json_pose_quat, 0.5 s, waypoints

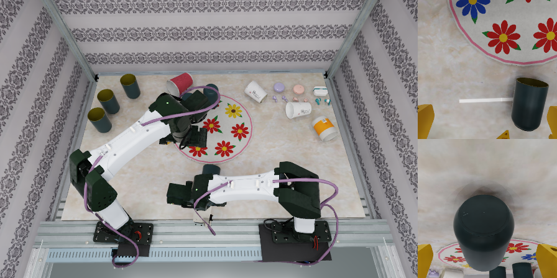R 127 16 79, 43 -6 -90, 13 99 0, 87. L 257 88 211, 26 1 -97, -7 -100 -3, 92. Camera -162 -1 955, 50 1 -87, 0 -100 -1
{"right": {"position": [0.127, 0.016, 0.079], "rotation": [0.224, 0.064, 0.972, -0.014], "gripper": 0.087}, "left": {"position": [0.257, 0.088, 0.211], "rotation": [0.012, -0.991, 0.035, -0.130], "gripper": 0.092}}

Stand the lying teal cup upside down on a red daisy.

{"right": {"position": [0.168, 0.011, 0.021], "rotation": [0.222, 0.074, 0.972, -0.013]}, "left": {"position": [0.258, 0.088, 0.209], "rotation": [0.014, -0.991, 0.035, -0.128], "gripper": 0.093}}
